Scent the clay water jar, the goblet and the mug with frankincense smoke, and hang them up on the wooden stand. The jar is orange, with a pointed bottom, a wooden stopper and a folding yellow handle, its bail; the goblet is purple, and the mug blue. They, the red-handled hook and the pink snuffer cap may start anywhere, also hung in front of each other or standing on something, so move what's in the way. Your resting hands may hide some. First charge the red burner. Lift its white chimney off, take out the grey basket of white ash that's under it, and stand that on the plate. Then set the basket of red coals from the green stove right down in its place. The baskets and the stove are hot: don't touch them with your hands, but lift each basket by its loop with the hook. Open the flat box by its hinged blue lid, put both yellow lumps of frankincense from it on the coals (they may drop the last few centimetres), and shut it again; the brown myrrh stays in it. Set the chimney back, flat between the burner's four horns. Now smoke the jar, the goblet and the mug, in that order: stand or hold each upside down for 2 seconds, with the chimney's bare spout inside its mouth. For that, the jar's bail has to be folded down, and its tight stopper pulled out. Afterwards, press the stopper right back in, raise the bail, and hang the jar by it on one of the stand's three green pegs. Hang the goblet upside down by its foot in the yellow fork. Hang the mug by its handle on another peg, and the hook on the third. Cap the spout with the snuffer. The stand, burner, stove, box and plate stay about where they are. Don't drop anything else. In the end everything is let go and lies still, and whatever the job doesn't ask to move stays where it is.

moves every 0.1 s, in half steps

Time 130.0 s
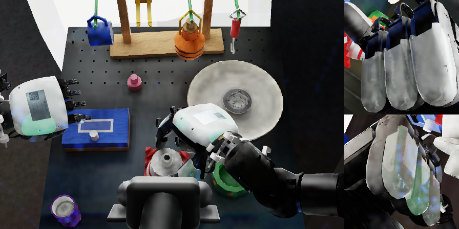C561 R498690330429568481526500403054 L452694351536593496591466525010

R499506499
R499504499500500500530
R499504499500500500530
R499504499500500500522
R499502499500500500514
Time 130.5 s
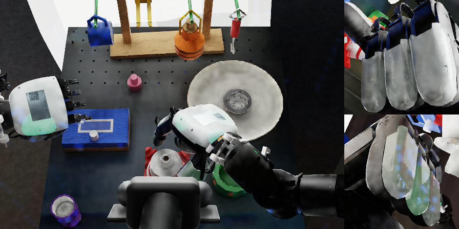C561 R498690330429568482525501403070 L452694351536593496591466525010

R499502499499500499509
R499502499499500499507
R499502499499500501506
R499500499500500500505
R500502500500500500505
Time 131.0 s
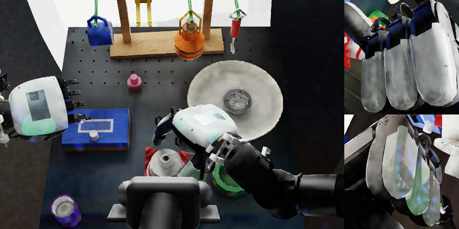C561 R498690330429568482525500403073 L452694351536593496591466525010

R499502499500500500505
R499502499500500500505
hold
hold
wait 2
R520484503 L506494500487500499500
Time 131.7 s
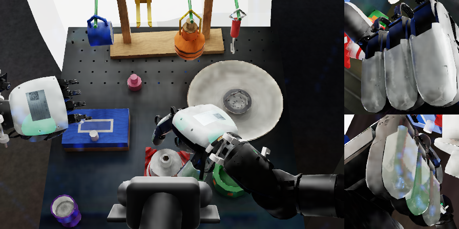C561 R498690329429567481525500403074 L452694350537593493590466526010

R538464509 L513486501475500498500
R558450520503500497500 L516474510472498498500
R566444527506502497500 L516470515469496498500
R556458532515496493500 L517466514466494498500
R544472535525490485500 L519464512467494499500
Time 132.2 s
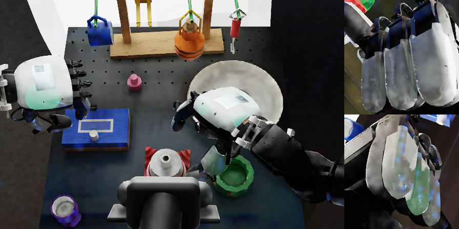C561 R508681333432571482530504405074 L456686350541585465588474540010

R532488533528486480500 L523458511467496499500
R520496531528486480500 L526456508467496499500
R516500532529486478505 L530456507469496498491
R513502529529486478505 L533456504466498498491
R509502528529484478505 L535452501465498499500
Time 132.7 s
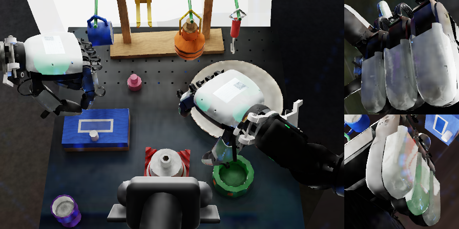C561 R512681340448585494544521412074 L462675349546567441585488552000

R508504527529484478500 L538452501466500501500
R506504528529484478505 L540450502468500502500
R506506528528486477500 L541450504465500502500
R505506530528486477500 L541448506465500502500
R502504530529486478500 L541448506465498502500
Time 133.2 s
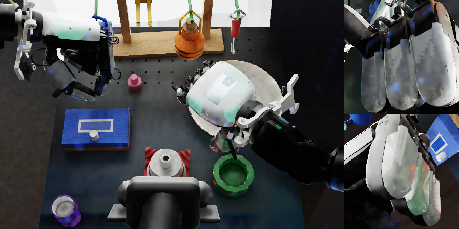C561 R514681347465593512559531426075 L471662348548543424583506556000

R502504530531486477500 L544446509465498502500
R500504528529486478500 L544446509466496501500
R498502528528486480505 L541452509472496500500
R499502530529486478505 L536458509475498500500
R499502533531488477505 L521476507486500500500
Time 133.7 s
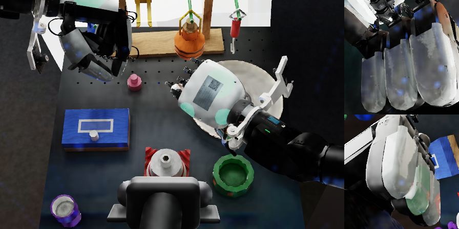C561 R515681354481592533573536442075 L479650350552521417580521556000

R498502531531488477500 L513494504
R493502530529488478500 L506500500
R493502530529488478500
R492502531529488478500
R492502531531490480500
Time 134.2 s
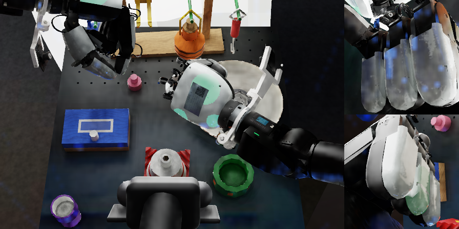C561 R514681362494583556585534460075 L480650350552520417580522556000

R491504533531490480500
R491506533529490481500
R489508534531492480500
R491508536532492478500
R488512533529492478500
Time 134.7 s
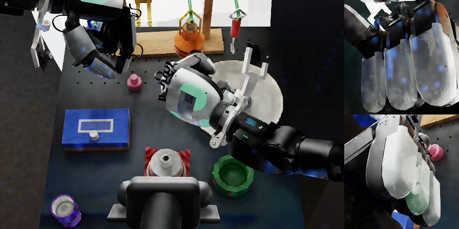C561 R513681370503564577593527475076 L480650350552520417580522555000

R486512534529494478500
R486516534531494480500
R485518533531494480500
R485524533529496478500
R484526534529496478500
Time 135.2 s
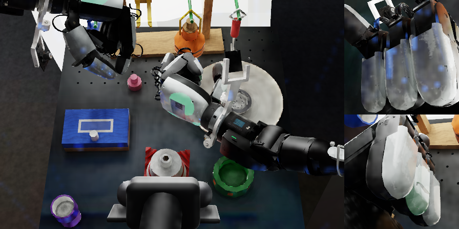C561 R511683379510539591598514484076 L480650350552520417580522555000

R482528530527496481500
R483526526522498483500
R486522520517498486500
R487516513510498493500
R490510510507498496500
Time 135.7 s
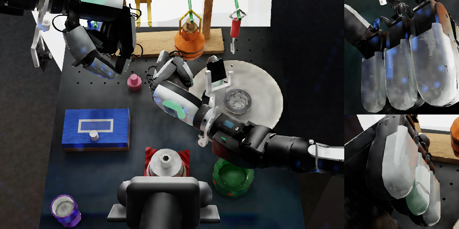C561 R509688384512523596599505487076 L480650350552520417580522555000

R495508511507500496500
R496508513507500496500
R497510514506500494500
R496510513506500494500
R496508510504500496500
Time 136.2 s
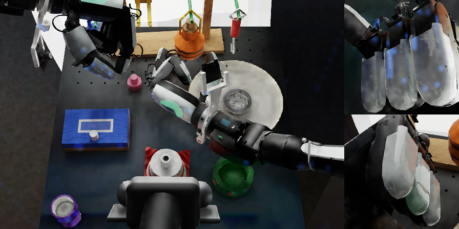C561 R508689387513518598599501487076 L480650350552520417580522555000

R497506506
hold
hold
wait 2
R503502514
R506504528
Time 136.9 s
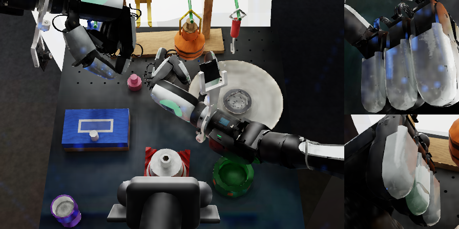C561 R508691389512518598599501487076 L480650350552520417580522555000

R506504534
R505500532
R500500528
R499500527
R499498518
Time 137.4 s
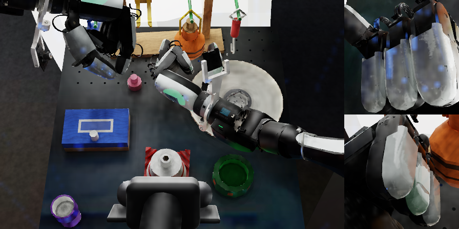C561 R510692396513518598599500487076 L480650350552520417580522555000

R499496507
R497496500501498501468
R497498500501498501468
R499498501501500501477
R499498501500500500488
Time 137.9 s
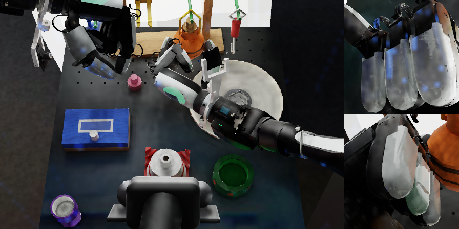C561 R509692396512517598599501488062 L480650350552520417580522555000

R499496501500500500488
R500498500500500500488
R500484500
R501472501
R501474501
R503480503
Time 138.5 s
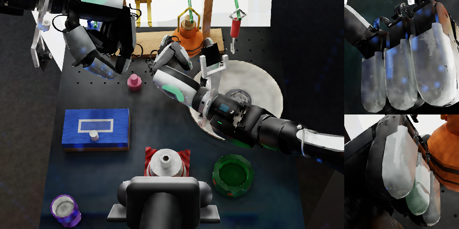C561 R509689396512518598599500488062 L480650350552520417580522555000

R507490487
R507492470
R505494474
R507498476
R510496476
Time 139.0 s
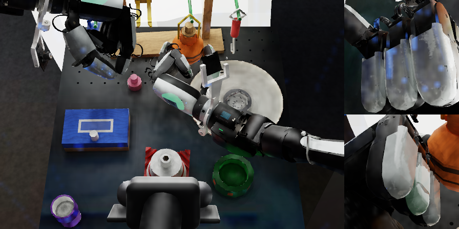C561 R509689391512517598599500488062 L480650350552520417580522555000

R510494476
R507494484
R507494487
R507494487
R505494486
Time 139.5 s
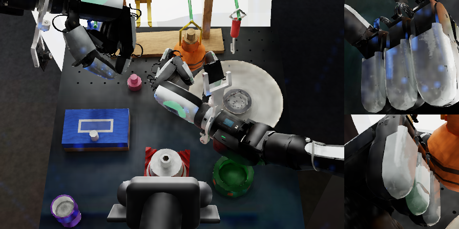C561 R509689387512517598599500488062 L480650350552520417580522555000

R505494486
R505496486
R505494489
R504494496
R506494500
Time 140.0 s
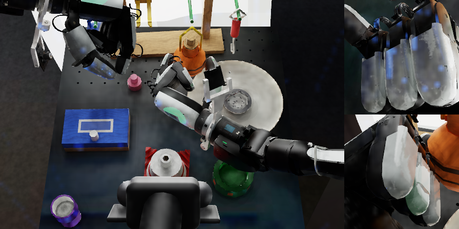C561 R510689384512518598599500488062 L480650350552520417580522555000

R504494501
R506494503
R504494501
R504494501
R504494501
R504494501
R503494503
R501496501
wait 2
R510486493494494506490
R517474486487486513490
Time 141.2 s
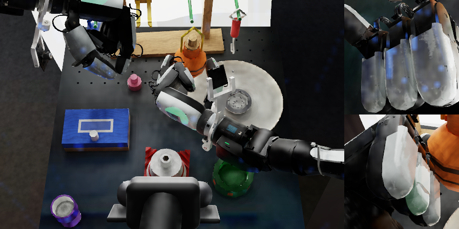C561 R510689382508523597600503491062 L480650350552520417580522555000

R522456477486480514490
R525446474486480514490
R516442469483478514490
R508440463482478513490
R499436458482478510490
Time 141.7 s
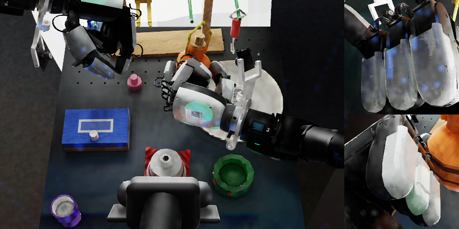C561 R510680373485542590598517508062 L480650350552520417580522555000

R492434453479478510490
R482428447479476510490
R475424442480476512490
R468424435480476512490
R464424431482476510490
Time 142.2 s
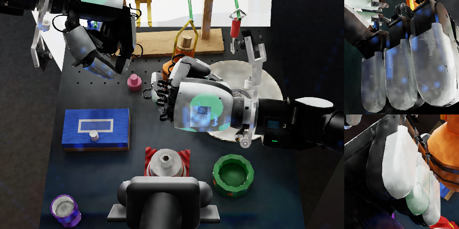C561 R503666358463559572593531522062 L480650350552520417580522555000

R465434436485478507490
R468444441487480507490
R474456452489482506490
R474462450485480504490
R472466442483478503490
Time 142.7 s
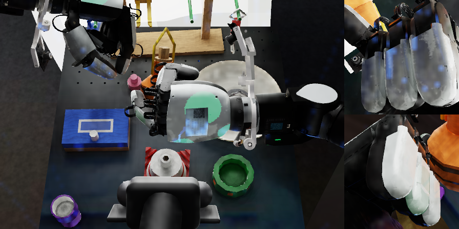C561 R496656344449568553586539533062 L480650350552520417580522555000

R477472455489482503490
R479478452487480499490
R478486445480476495490
R481490442480472495490
R482496444480470492490
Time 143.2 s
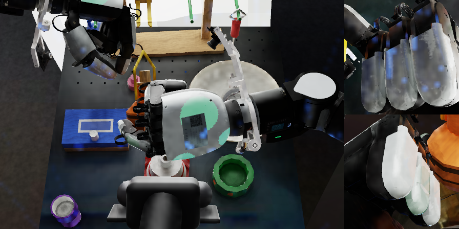C561 R492653330444577529580543542062 L480650350552520417580522555000

R489506451479470488490
R492512462480472486490
R498518470479474485490
R500520475478474482490
R501522490480476481490
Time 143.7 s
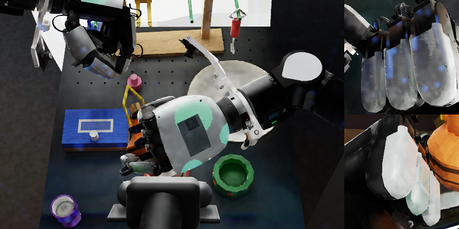C561 R493658321453588501576540551062 L480650350552520417580522555000

R500522500481478482490
R496512504489486489490
R489504509494492494490
R487500513496496496490
R486498514
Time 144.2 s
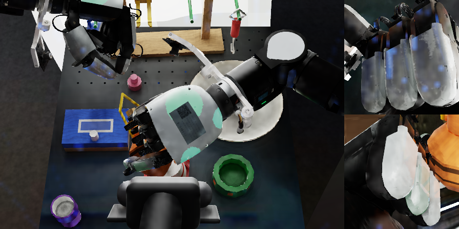C561 R493661322461591490575538554062 L480650350552520417580522555000

R486498517497496497490
R489498514497496497490
R488498516497496497490
R489498509
R490496504
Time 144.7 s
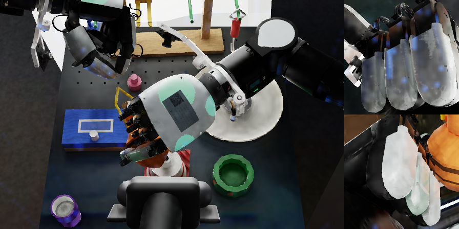C561 R492661325463592487575538555062 L480650350552520417580522555000

R494496500
R496496501
R496498501
R496498501
R497498500
R497498500
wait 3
R497498500
hold
hold
L511504483
L522508466
L516520460
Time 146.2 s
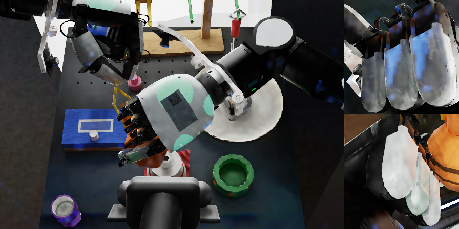C561 R491661325463592487574538555062 L484650346551521416581522555000

L501528467
L480538483
L467542493
L466546489
L470546485
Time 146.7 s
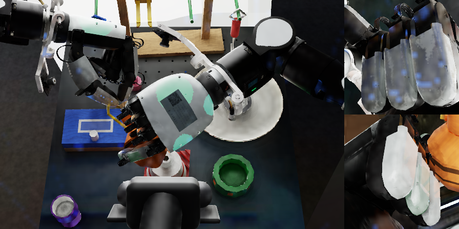C561 R491661325463592487574538555062 L479660342551521416581522554000

L477546475
L485544469
L494538463
L499532460
L504524462
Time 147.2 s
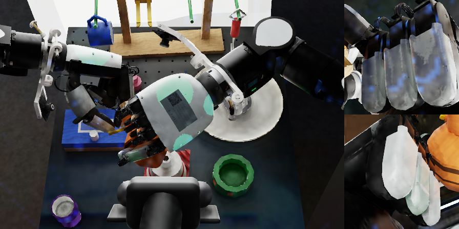C561 R491661325463592487574538555062 L478669335551521416581522555000

L506518465
L504510479
L500504492
L486496517
L474492536
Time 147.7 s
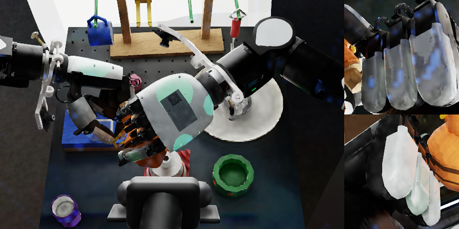C561 R491661325463592487574538555062 L477671333551520416581522554000

L471482556503498500514
L476476563503500500512
L502452558504504501540
L528430555506506503537
L537428533509508503529
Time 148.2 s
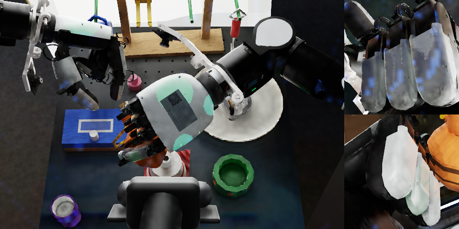C561 R491661325463592487574538555062 L475660346551523417580522555026

L536438515507508504517
L517468503504506504510
L506490503503502503507
L499502501501500501506
L499502501500500500505
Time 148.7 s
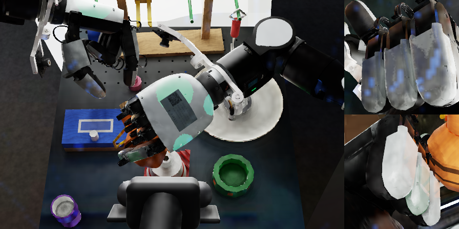C561 R491661325463592487574538555062 L479654347548526416582522553035

L500500500500500500505
L499500501500500500505
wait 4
L507504484
L514508474
L512508473
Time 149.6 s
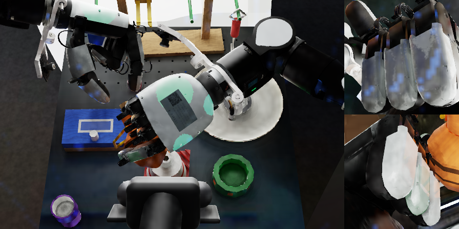C561 R491661325463592487574538555062 L481655345547526416582522552036

L507508479
L504506482
L504506482
L503504489
L503504491
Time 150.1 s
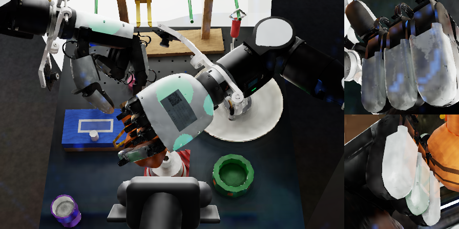C561 R491661325463592487574538555062 L482656341547527416582522553036

L504504490
L505504486
L504504487
L500504492
L499502496
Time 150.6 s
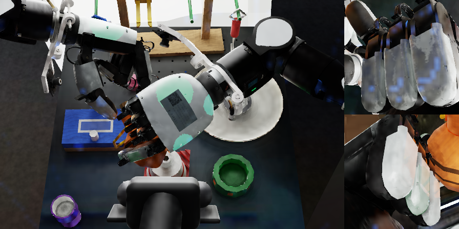C561 R491661325463592487574538555062 L483657339547527416582522553036

L499500499500498500468
L499500499500498500468
L499500499500500500478
L497500500500500500494
L499500501500500500495
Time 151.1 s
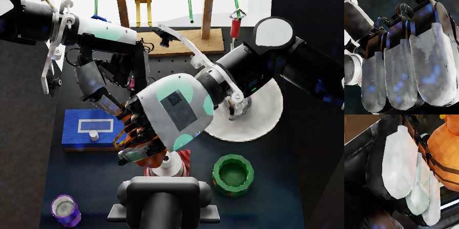C561 R491661325463592487574538555062 L483657339547526416582522553015

L499500499500500500495
hold
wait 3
L492496511
L486494523
L483492529
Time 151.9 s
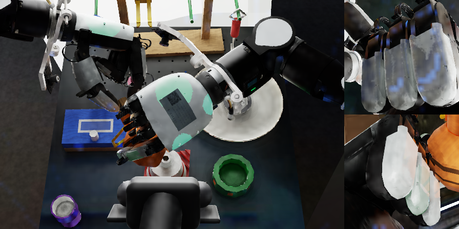C561 R491661326463592487574538555062 L482656341547526416582522553015

L486492526
L490494521
L499494513
L500494508
L497494511
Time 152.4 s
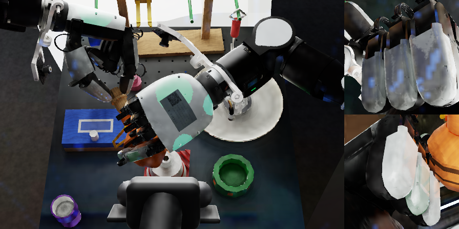C561 R491661325463592487574538555062 L479655345548526416581523553015

L495494514
L496494516
L497496511
L500496506
L503498503
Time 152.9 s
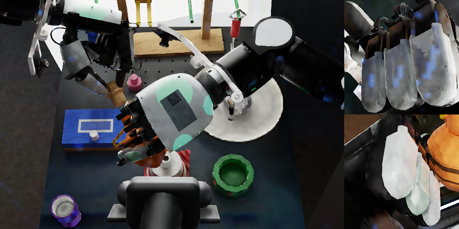C561 R491661325463592487574538555062 L478655347548526416581523554015

hold
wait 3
R491504489487500507490
R485508478478502515490
R483516472469504517490
R481518471465504519490
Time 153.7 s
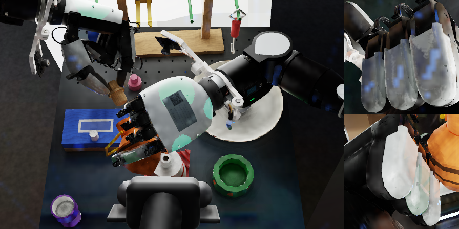C561 R488661322453585475571553547062 L478655347548527416581523553015

R483514472464506520490
R484514473464508520490
R488512478465510519490
R490512479465512519490
R494510483468514519490
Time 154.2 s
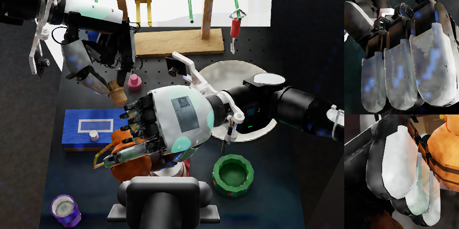C561 R485664319436565459562575521062 L478655347548526416581523553015

R497510483466516518490
R501510487468518516490
R507510490466520515490
R511512491468522513490
R515510496468524510490
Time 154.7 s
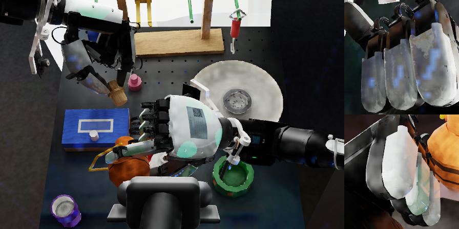C561 R485666317421544457552585490062 L478655347548526416581522553015

R518508495468524508490
R521506495468526508490
R521502495469526506490
R523500494469524506490
R523496497469524506490
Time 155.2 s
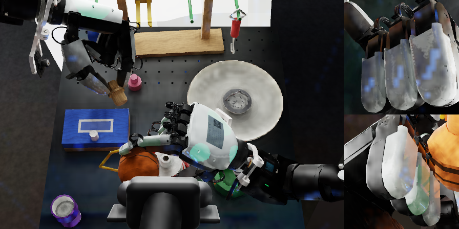C561 R489666317410528467541581457062 L478655347548526416581522553015

R521492498468524505490
R518488498466524506490
R517486497466524506490
R514484500466522509490
R513482501468520510490
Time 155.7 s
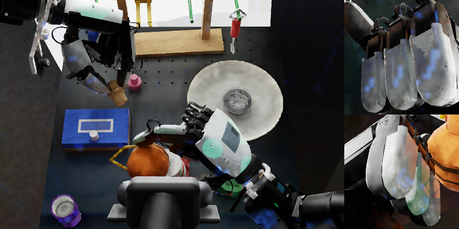C561 R493664318403515479525566429062 L478655347548526416581522553015

R511482505468520510490
R510482507466520512490
R510484510468520513490
R509486511469520515490
R507490513468520516490
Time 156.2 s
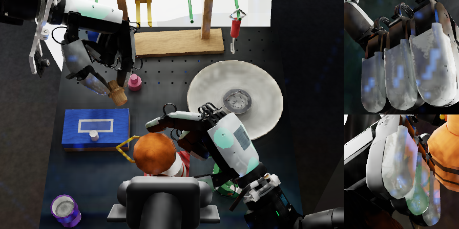C561 R496661322400500495505545411062 L478655347548526416581522553015

R506494514468518516490
R506498514468518516490
R503500514468518519490
R504504515468518519490
R502508516468518519490
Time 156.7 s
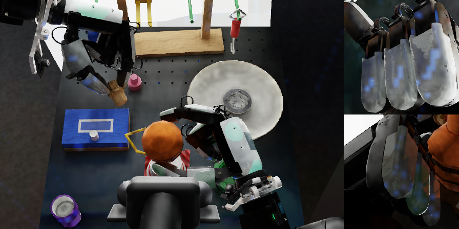C561 R498663327402489514484517403062 L478655347548526416581522553015

R502514516472518517490
R499516513478516515490
R497512506485510510490
R494510500493504507490
R496510499
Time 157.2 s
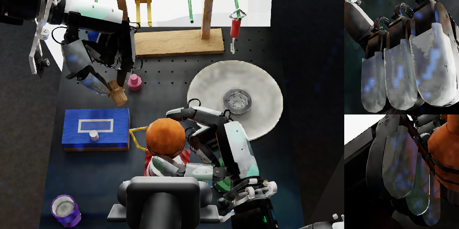C561 R499666329405483526474501404062 L478655347548526416581522553015

R496512499
R497516500499500501490
R497514500
R499514499
R499508499
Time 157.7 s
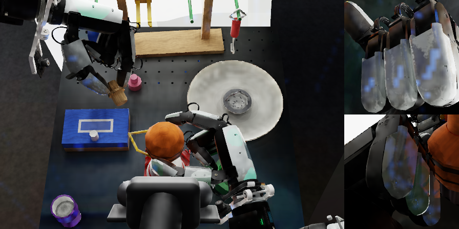C561 R499670329405483526474500404062 L478655347548526416581522553015

hold
hold
hold
hold
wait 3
R500506500
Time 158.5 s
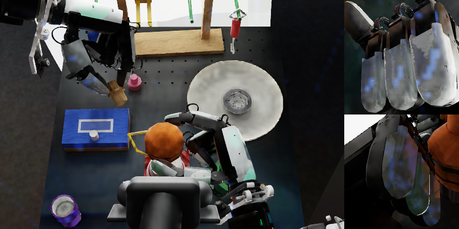C561 R499670329405482526474501403062 L478655347548526416581522553015

R503512500
R503510500
R500512500
R500512500
R499514499
